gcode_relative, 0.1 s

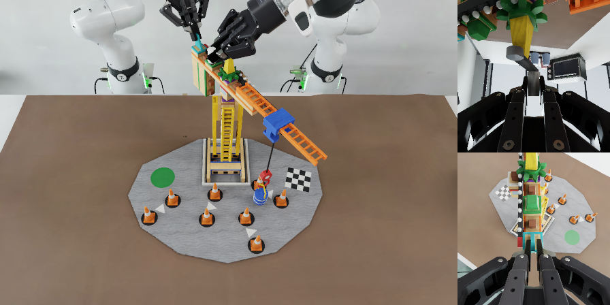R 335 -93 402, 46 30 -84, 55 -83 0, 10. L 472 -49 450, 16 -77 -61, 98 21 0, 17. Camera 1055 -45 890, -59 4 -81, 3 100 3

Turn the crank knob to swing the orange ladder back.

T1 G91 G1 X2.1 Y-2.3 Z-0.2 A0.1 B0.2 C1.2 S10.1
T2 G91 G1 X0.8 Y0.4 Z0.0 A0.0 B0.0 C0.0 S6.2
